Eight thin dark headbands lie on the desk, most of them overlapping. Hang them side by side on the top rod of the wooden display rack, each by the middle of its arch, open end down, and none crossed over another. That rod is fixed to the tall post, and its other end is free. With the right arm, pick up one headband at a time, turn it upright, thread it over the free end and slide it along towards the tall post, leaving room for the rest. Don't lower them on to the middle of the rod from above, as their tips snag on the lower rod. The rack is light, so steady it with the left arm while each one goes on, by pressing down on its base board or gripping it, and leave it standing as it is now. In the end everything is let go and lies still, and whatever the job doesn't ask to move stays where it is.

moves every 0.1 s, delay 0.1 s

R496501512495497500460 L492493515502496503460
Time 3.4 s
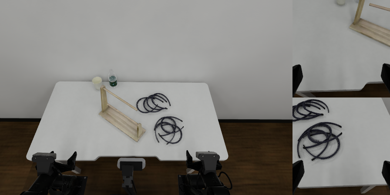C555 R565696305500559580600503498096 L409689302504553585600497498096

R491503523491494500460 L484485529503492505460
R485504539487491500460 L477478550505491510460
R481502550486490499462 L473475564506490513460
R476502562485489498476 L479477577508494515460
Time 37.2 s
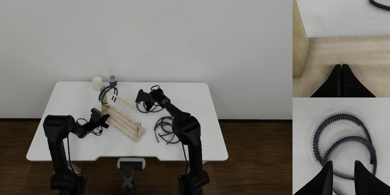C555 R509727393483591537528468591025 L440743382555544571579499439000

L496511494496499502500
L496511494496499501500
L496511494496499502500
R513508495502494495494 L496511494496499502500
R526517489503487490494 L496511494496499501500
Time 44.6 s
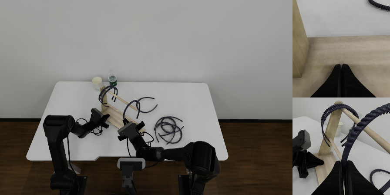C555 R474696347453526584583483552005 L440743382555544571579499439000

R477516521502501501496 L496510494495499501500
R473515524502500501496 L496510494496499502500
R469513529503499500496 L496510494496499502500
R465512532504499499496 L496510494496499502500
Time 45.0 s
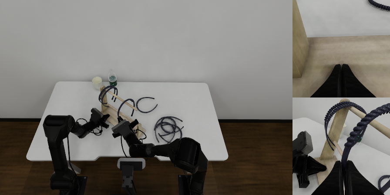C555 R467701352453524585583482552005 L440743382555544571579499439000

R465511532503499499496 L496510494495499501500
R466512530503498498496 L496510494495499501500
R471513527502498497496 L496510494496499502500
R474514525502498497496 L496510494496499502500
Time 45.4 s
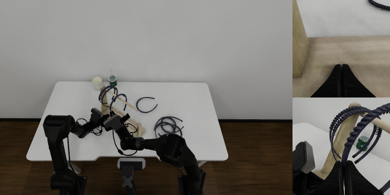C555 R453704364451520585583480552005 L440743382555544571579499439000

R482514523503497496496 L496509494496499502500
R488513523504497494496 L496510494495499501500
R494513519503497494496 L496510494495499501500
R498513515502498495496 L496510494496499502500
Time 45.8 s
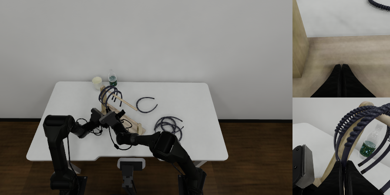C555 R447707371449518584581475554005 L440743382555544571579499439000

R500511509501499497496 L496510494496499502500
R501508505 L496509494496499502500
R501505503 L496509494495499501500
R501504502 L496510494495499501500
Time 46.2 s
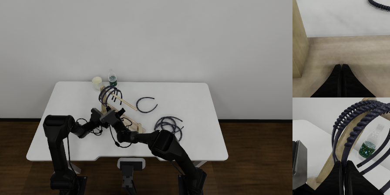C555 R447709374449518584579471554005 L440743382555544571579499439000

R501504502 L496510494496499502500
R501504503 L496509494496499502500
R501503502 L496509494496499502500
R501502501 L496510494495499501500
L496510494495499501500
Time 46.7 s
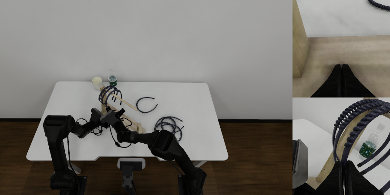C555 R447710374449518584579471554005 L440743382555544571579499439000

L496510494496499502500
R500501500500500500524 L496510494496499502500
R500500500500500500524 L496510494496499502500
R500500500500500500516 L496510494496499501500
L496510494495499501500
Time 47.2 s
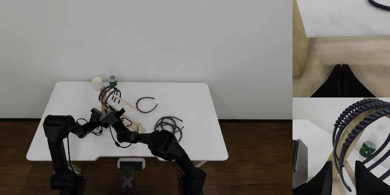C555 R447710374449518584579471554027 L440743382555544571579499439000

R505501495 L496510494495499501500
R509501491 L496510494496499502500
R516500483499500499500 L496510494496499502500
R521494478 L496510494496499502500
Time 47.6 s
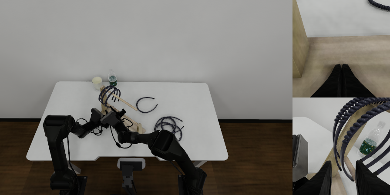C555 R449712373449520584578471555028 L440743382555544571579499439000

R523487469500497499500 L496510494495499501500
R522484462500495498500 L496510494495499501500
R524482456499492495500 L496510494496499502500
R526481452498490493500 L496510494496499502500
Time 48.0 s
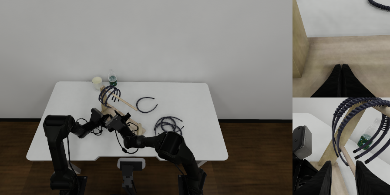C555 R457709363447523582576469557028 L440743382555544571579499439000

R534483450498486490500 L496510494496499502500
R540485450498484487500 L496510494495499501500
R553487460498483483491 L496510494495499501500
R564487471499483480491 L496510494496499502500
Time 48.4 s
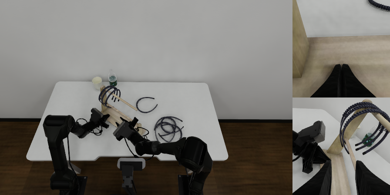C555 R469702348439531573563464569026 L440743382555544571579499439000

R569489492500487477495 L496510494496499502500
R568492507502490476500 L496510494496499502500
R563498519501492474500 L496510494495499501500
R561504525500493472500 L496510494495499501500
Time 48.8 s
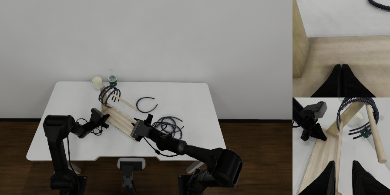C555 R491697347438545564543451576020 L440743382555544571579499439000

R554513536496491468500 L496510494496499502500
R549519545493489466500 L496510494496499502500
R538530552489486466500 L496510494496499502500
R530541554486483465500 L496510494495499501500
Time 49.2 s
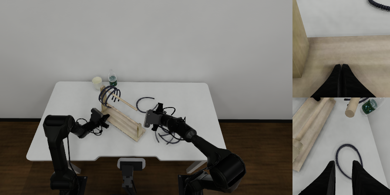C555 R511700361452567557518444581020 L440743382555544571579499439000

R518544553487480467500 L496510494495499501500
R510542551489478470500 L496510494496499502500
R501539547492477473500 L496510494496499502500
R495536543494477475500 L496510494496499502500
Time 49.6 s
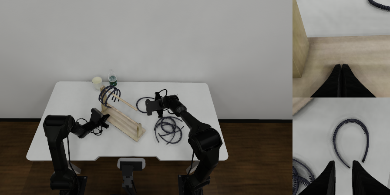C555 R517713380470588538480455587020 L440743382555544571579499439000

R493535533495481480500 L496510494495499501500
R492534523495484483500 L496510494496499501500
R492522510496489490500 L496510494496499502500
R493511501497494495500 L496510494496499502500
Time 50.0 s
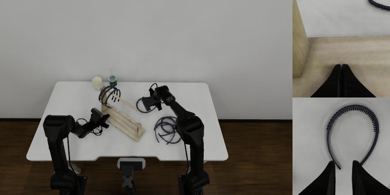C555 R517725393484595528455467583020 L440743382555544571579499439000

R495502497499497498500 L496510494496499501500
R496499497 L496510494495499501500
R496500497 L496510494495499501500
R495500496 L496510494496499502500
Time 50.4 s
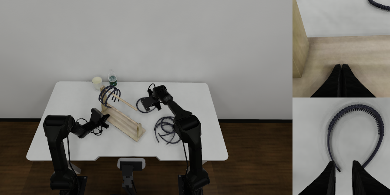C555 R517727393486595527451470582020 L440743382555544571579499439000

R496500497 L496510494496499502500
R497500497 L496510494496499502500
L496510494495499501500
L496510494495499501500
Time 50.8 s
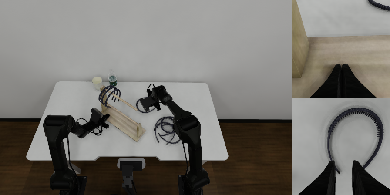C555 R516727393486595527451470582020 L440743382555544571579499439000

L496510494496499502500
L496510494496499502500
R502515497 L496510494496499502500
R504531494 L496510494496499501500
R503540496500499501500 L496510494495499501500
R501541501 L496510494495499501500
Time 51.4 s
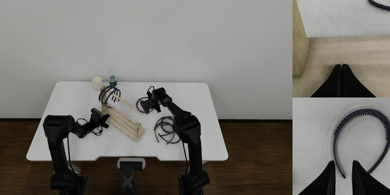C555 R516732391486596525450471581020 L440743382555544571579499439000

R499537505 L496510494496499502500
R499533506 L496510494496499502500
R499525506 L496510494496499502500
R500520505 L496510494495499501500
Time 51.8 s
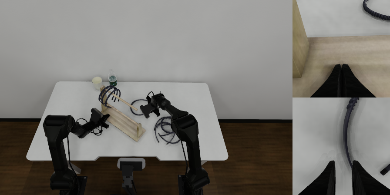C555 R516743391486596526448471580020 L440743382555544571579499439000

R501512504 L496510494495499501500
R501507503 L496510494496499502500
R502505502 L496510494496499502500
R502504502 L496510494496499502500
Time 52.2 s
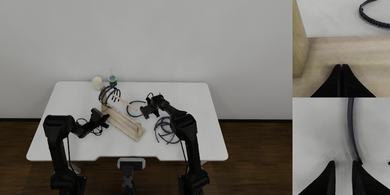C555 R515746391485596526448470580020 L440743382555544571579499439000

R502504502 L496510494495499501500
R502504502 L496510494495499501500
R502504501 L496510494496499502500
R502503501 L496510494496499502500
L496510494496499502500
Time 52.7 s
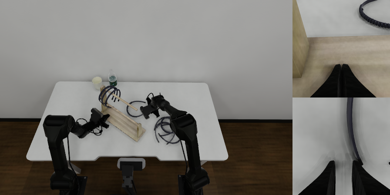C555 R515747392485595526449470581020 L440743382555544571579499439000

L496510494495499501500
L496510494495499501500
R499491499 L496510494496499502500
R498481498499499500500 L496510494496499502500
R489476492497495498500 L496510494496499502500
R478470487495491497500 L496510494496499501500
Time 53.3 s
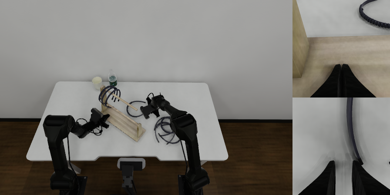C555 R516746391485596525449471581020 L440743382555544571579499439000

R470480485495489496500 L496510494495499501500
R464491483495488496500 L496510494495499502500
R471506488496491497500 L496510494496499502500
R481517493497494497500 L496510494496499502500
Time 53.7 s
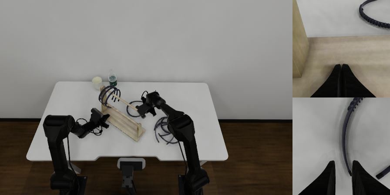C555 R509741388486597519441476578020 L440743382555544571579499439000

R490517497499497498500 L496510494496499502500
R494512499 L496510494496499501500
R495504501 L496510494495499501500
R495500502 L496510494495499501500
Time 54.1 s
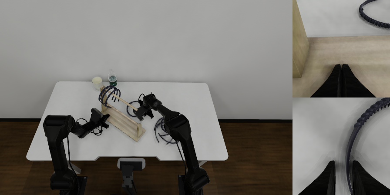C555 R505747386487598515438480576020 L440743382555544571579499439000

R496500500 L496510494496499502500
R496500500 L496510494496499502500
R496500500 L496510494496499502500
R496500499 L496510494495499501500
R497500500 L496510494495499501500
R497500500 L496510494496499502500
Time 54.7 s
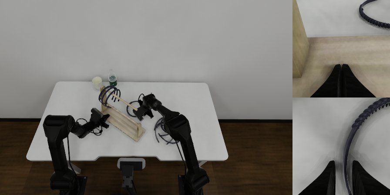C555 R504747386487598516437480575020 L440743382555544571579499439000

L496510494496499502500
L496510494496499502500
L496510494495499501500
L496510494495499501500
